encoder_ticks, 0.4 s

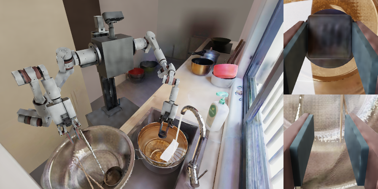R joints 155 -47 -93 -93 49 141 7, 475 -536 195, 24 1 -97, 0 -100 -1, 25. L joints -148 -107 146 -53 -47 77 20, 641 -99 41, 11 -39 -91, -96 -27 0, 33. Camera 979 -579 713, -61 55 -56, 67 74 0
3816,1512,988,994,2603,3651,2130,25,362,829,3708,1451,1516,2924,2274,33

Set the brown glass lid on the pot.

3816,1512,988,994,2603,3651,2130,25,382,829,3714,1463,1524,2900,2287,0
